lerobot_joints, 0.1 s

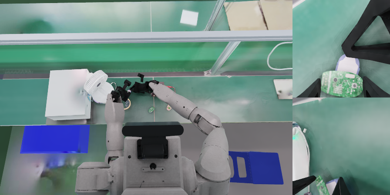R joints -35 -22 66 74 -113 -34 -16, 562 138 15, 15 77 -62, 5 -63 -78, 0. L joints -4 -2 1 -102 -55 49 62, 530 173 28, 44 -25 -86, -55 -84 -4, 50. Camera 65 18 1337, 31 1 -95, 0 -100 -1
{"right_j1.pos": -35.4, "right_j2.pos": -22.1, "right_j3.pos": 66.0, "right_j4.pos": 74.4, "right_j5.pos": -113.2, "right_j6.pos": -33.5, "right_j7.pos": -16.0, "right_grip.pos": 0, "left_j1.pos": -4.4, "left_j2.pos": -1.6, "left_j3.pos": 1.4, "left_j4.pos": -102.3, "left_j5.pos": -54.5, "left_j6.pos": 48.8, "left_j7.pos": 62.4, "left_grip.pos": 55}

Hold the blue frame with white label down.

{"right_j1.pos": -35.4, "right_j2.pos": -22.0, "right_j3.pos": 66.1, "right_j4.pos": 74.4, "right_j5.pos": -113.1, "right_j6.pos": -33.5, "right_j7.pos": -16.6, "right_grip.pos": 0, "left_j1.pos": -3.7, "left_j2.pos": -3.5, "left_j3.pos": 2.1, "left_j4.pos": -101.1, "left_j5.pos": -55.6, "left_j6.pos": 47.5, "left_j7.pos": 62.7, "left_grip.pos": 47}
